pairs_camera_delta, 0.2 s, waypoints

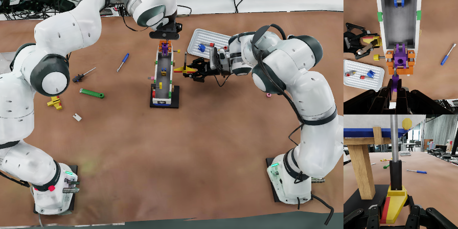R 76 -222 1360, -97 8 24, 3 -90 43, 48. L -19 -360 1195, 2 20 98, -100 -5 3, 12. Camera 1221, 0 -43 -90

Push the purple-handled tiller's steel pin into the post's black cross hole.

R: position x=+0 y=+0 z=+0 rotation rx=-0.1 ry=+0.0 rz=+0.0 grip=-40 | L: position x=-10 y=-11 z=+11 rotation rx=+0.8 ry=-1.2 rz=-1.1 grip=-12
